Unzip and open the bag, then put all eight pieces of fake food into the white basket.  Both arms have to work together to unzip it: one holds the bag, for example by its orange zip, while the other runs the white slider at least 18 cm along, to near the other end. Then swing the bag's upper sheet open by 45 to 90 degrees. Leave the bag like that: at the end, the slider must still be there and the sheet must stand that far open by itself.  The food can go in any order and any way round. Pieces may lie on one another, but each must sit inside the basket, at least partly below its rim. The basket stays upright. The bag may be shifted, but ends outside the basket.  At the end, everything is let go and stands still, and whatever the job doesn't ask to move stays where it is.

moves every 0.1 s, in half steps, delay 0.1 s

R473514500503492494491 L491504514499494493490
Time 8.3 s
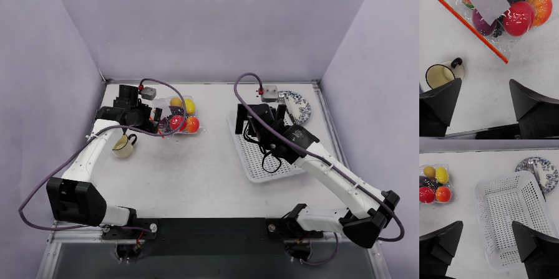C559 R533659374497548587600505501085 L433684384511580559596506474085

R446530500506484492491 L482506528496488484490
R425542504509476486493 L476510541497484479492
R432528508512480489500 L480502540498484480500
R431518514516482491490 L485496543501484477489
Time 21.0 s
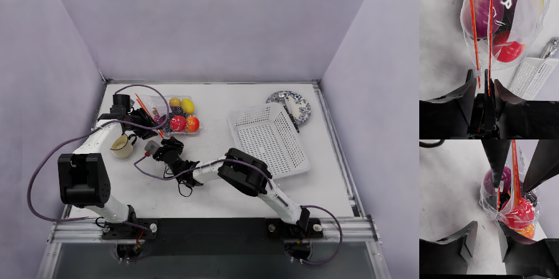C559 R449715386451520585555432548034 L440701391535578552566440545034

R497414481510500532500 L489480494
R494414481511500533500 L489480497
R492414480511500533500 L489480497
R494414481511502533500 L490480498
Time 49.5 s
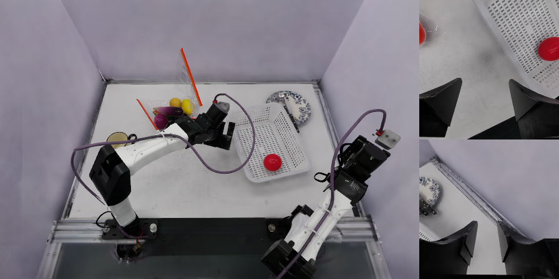C559 R622671348565535567572501430034 L502694374537577552590484460084

L422476525513510502500
L427472526513512502500
L428474528513516502500
L414482530511518506500
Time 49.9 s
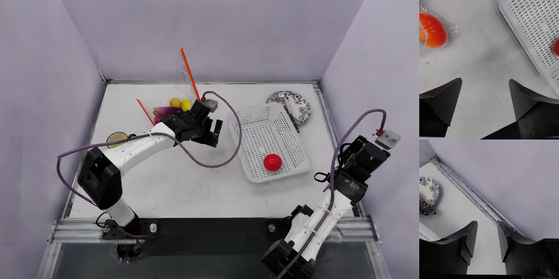C559 R622671348565535567572501430034 L491694378537577553590486458084

L424482526511514506500
L428480528510518507500
L431482525510522507500
L418486532507524510500
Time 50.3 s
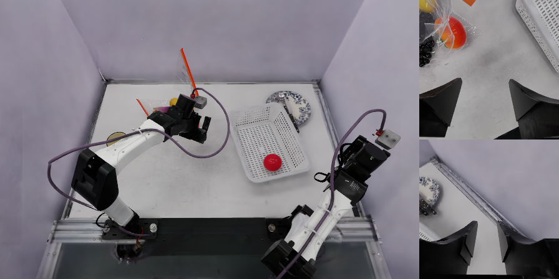C559 R622671348565535567572501430034 L480694384537577552587490452084

L428488525505518509500
L430492524502520511500
L434496523499524514500
L422498531499526517500
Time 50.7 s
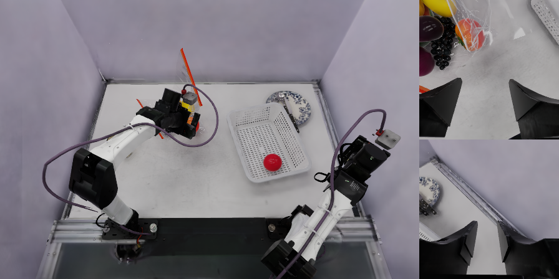C559 R622671348565535567572501430034 L469694389537578551585494447084

L434500528499520514500
L432506527495524515500
L437508526492528518500
L425508536491530519500
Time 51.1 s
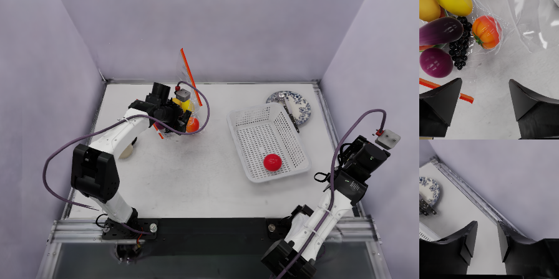C559 R622671348565535567572501430034 L460696396536581547580499441084

L434506525494524517500
L434512520489526518500
L437514520486528518500
L434514531486530518500
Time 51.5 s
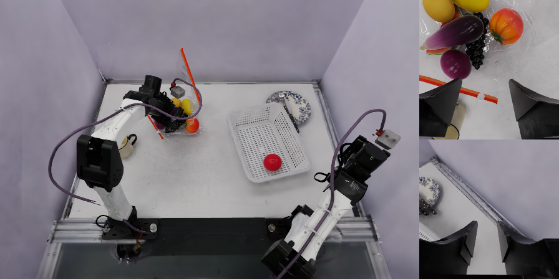C559 R622671348565535567572501430034 L451698402533584542576503435084

L437516523488524516500
L447522508487522515500
L463520498488522511500
L470516503490518509500
